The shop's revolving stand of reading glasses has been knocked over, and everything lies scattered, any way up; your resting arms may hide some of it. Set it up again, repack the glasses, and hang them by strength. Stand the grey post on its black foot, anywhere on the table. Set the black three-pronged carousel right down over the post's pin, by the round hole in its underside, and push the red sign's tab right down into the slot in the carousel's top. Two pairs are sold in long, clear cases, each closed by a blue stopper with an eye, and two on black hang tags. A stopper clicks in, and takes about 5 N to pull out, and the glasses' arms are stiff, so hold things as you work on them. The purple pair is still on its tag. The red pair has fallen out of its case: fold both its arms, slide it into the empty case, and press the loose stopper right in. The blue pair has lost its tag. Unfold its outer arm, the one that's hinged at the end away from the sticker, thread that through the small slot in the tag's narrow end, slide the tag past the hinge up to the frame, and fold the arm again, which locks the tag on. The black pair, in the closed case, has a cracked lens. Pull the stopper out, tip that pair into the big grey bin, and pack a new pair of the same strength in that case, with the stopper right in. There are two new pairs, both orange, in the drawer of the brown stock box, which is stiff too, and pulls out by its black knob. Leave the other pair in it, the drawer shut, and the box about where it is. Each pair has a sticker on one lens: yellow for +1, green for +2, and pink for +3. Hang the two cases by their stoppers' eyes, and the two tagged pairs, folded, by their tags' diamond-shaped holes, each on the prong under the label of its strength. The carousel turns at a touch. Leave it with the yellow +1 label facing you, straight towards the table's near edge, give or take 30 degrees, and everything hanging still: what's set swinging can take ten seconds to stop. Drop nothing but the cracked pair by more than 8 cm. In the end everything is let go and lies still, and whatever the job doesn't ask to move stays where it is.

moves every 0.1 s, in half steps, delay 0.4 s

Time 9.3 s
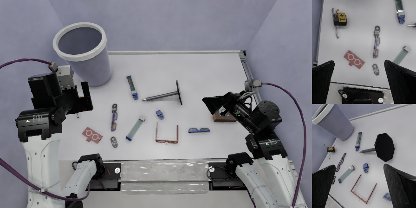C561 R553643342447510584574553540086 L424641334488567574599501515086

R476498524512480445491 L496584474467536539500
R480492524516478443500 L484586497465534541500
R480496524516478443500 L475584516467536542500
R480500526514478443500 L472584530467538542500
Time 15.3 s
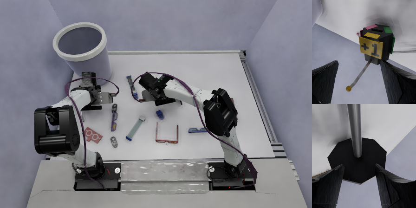C561 R521689375520584551478454586055 L402694367462583540507546411073

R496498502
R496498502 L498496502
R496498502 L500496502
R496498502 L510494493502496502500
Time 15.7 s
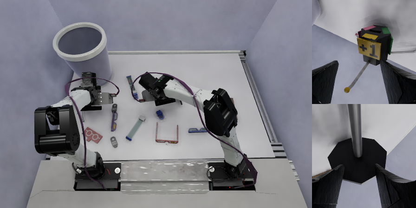C561 R521689375520584551478454586055 L402695366463584539507544411073

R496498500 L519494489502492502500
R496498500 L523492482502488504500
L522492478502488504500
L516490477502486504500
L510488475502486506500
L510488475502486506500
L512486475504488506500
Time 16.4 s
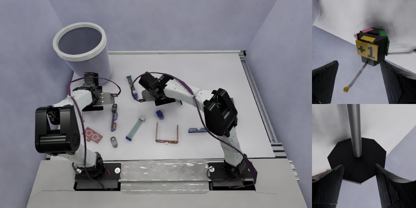C561 R521689375520584551478453586055 L405695366462584538509544411073

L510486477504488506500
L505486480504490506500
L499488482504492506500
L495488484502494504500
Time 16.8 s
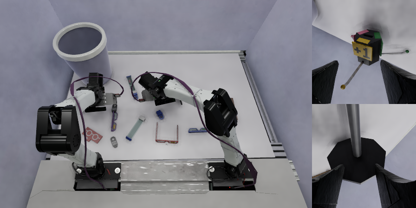C561 R520689375520584551478453586055 L407695364460584536512544411073

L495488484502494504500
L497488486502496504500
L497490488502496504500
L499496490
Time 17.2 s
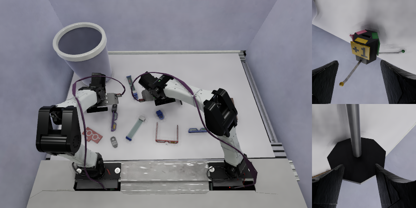C561 R520689375520584551478453586055 L408695363459584536514545412073

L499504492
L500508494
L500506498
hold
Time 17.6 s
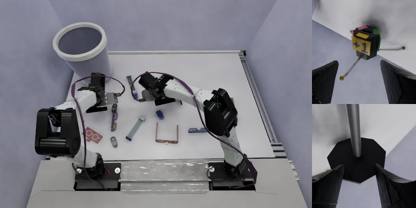C561 R520689375520584551478453586055 L408692362457583537515547413073

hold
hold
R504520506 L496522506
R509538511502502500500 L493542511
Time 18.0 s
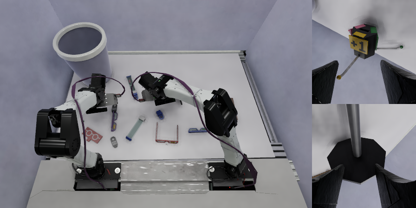C561 R520689375519584551478453586055 L408693361456583536515546412073

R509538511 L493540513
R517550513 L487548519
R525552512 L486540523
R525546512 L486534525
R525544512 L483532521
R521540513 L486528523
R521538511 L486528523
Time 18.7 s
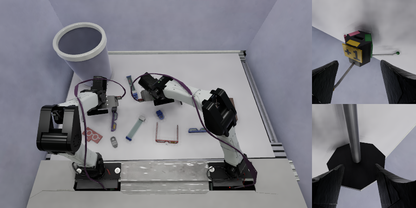C561 R519692377518583552479451585055 L408698361456583534515544412073

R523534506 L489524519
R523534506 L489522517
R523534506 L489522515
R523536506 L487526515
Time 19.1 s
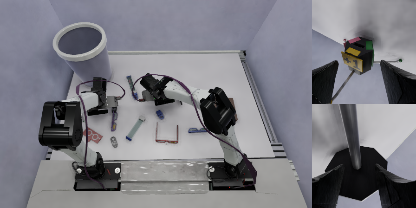C561 R520695379518583553480451585055 L406702363456582535515545412073

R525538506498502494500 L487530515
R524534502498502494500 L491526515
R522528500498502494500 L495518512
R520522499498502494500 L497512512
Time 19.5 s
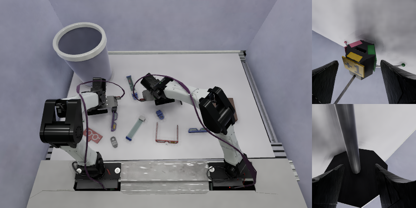C561 R520697381518583553480450584055 L405704364455582536515546413073

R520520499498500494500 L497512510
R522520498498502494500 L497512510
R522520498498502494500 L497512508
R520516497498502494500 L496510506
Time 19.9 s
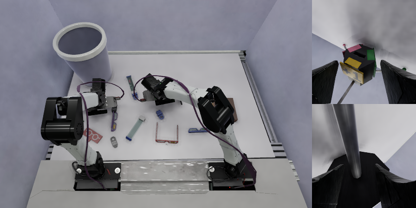C561 R521699382518583553480450584055 L404706365455582535515546412073

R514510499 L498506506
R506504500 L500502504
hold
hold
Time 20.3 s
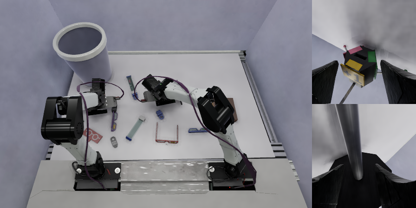C561 R522701381519583552480451585055 L404706366456582536515546412073

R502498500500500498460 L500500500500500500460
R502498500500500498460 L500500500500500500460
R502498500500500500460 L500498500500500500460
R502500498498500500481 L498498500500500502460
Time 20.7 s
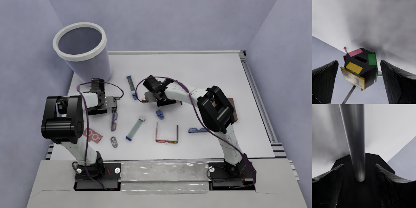C561 R523702381520583552479452585055 L404707366457583536514546412073

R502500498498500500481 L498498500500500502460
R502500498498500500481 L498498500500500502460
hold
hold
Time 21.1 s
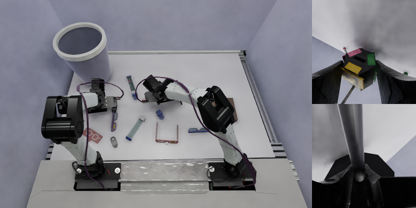C561 R523702381520583552479451585019 L404707366457583536514546412054

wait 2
R500470500 L498468500
R500442500 L498438500
R496412506497500510490 L498440500
R491386515500498522490 L498440504
R482366527504498534490 L499450510508498501490
R477368538507498548490 L499462510506498502490
R471370542510496557490 L499466510506500502490
